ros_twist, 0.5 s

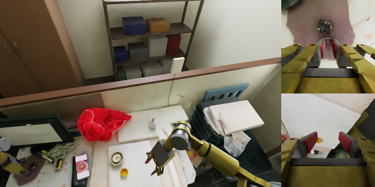R 290 -59 171, -18 33 -93, -88 -48 0, 57. L 291 712 18, -1 1 -100, -57 -82 0, 18. Base. Camera 67 4 982, 70 0 -72, 2 -100 2

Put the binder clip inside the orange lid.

right_twist: {linear: {x: 0.000, y: 0.000, z: 0.000}, angular: {x: 0.00, y: 0.00, z: 0.00}}
right_gripper: {position: 0.058}
left_twist: {linear: {x: 0.002, y: -0.017, z: 0.054}, angular: {x: -0.01, y: 0.00, z: -0.01}}
left_gripper: {position: 0.013}
cmd_vel: {linear: {x: 0.000, y: 0.000}, angular: {z: 0.000}}
